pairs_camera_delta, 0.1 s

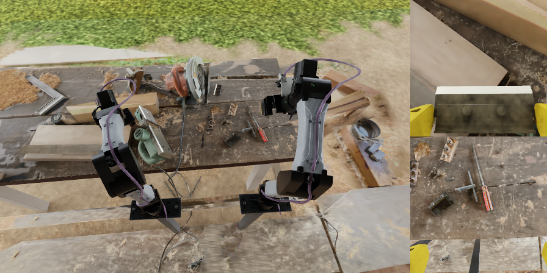R 275 -101 785, -3 7 100, 100 -6 4, 94. L -385 -61 939, -33 4 94, 79 -53 30, 81. Camera 935, -1 -50 -87

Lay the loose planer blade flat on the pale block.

L: position x=-42 y=-31 z=-21 rotation rx=+6.8 ry=-1.5 rz=+6.4 grip=-40
